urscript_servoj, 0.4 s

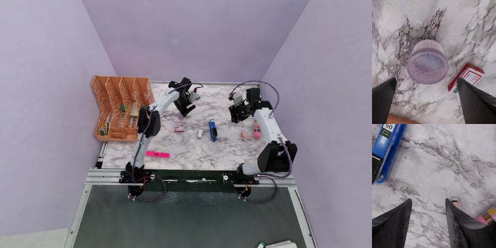R joints 0 81 71 -52 -16 -29, 319 -273 161, 44 28 -85, 54 -84 1, 42. L joints -31 134 127 -68 8 28, 415 49 85, 14 -26 -96, -86 -51 1, 76. Camera -180 34 939, 50 -1 -86, 1 -100 2
servoj([0.0007, 1.4195, 1.2478, -0.9111, -0.2872, -0.5017]) # right
rq_move(131) # right
servoj([-0.5486, 2.3392, 2.2248, -1.1938, 0.1458, 0.4866]) # left
rq_move(29) # left

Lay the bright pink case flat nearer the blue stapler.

servoj([0.0603, 1.4329, 1.2535, -0.8900, -0.2584, -0.4486]) # right
servoj([-0.5528, 2.0425, 1.8534, -1.1481, 0.1594, 0.6046]) # left
